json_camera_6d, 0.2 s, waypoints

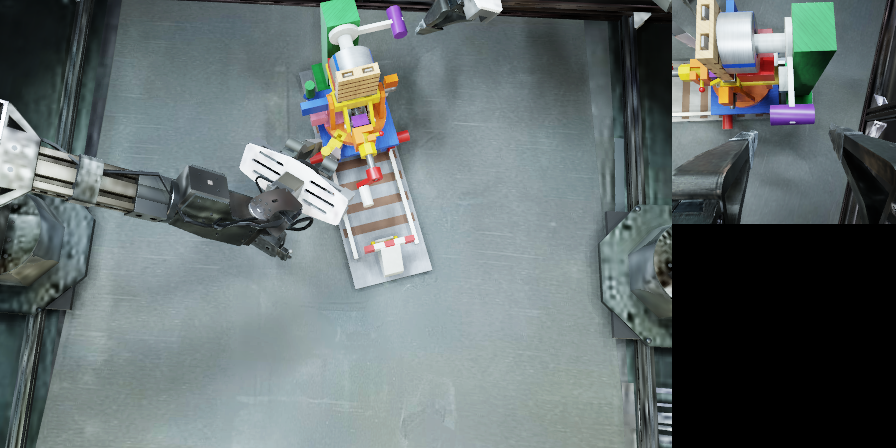R 101 -277 839, -60 34 72, -25 -94 24, 54. L -13 -103 915, 38 -44 81, 86 49 -13, 16. Camera 948, 1 -25 -97
{"right": {"position": [0.101, -0.277, 0.839], "rotation": [-0.761, 0.037, -0.647, -0.247, -0.939, 0.237], "gripper": 0.054}, "left": {"position": [-0.013, -0.103, 0.915], "rotation": [0.346, -0.749, -0.565, 0.859, 0.495, -0.129], "gripper": 0.016}}

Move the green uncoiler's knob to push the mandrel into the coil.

{"right": {"position": [0.101, -0.276, 0.839], "rotation": [-0.761, 0.037, -0.647, -0.247, -0.940, 0.237], "gripper": 0.054}, "left": {"position": [-0.013, -0.108, 0.915], "rotation": [0.350, -0.745, -0.567, 0.857, 0.500, -0.128], "gripper": 0.017}}
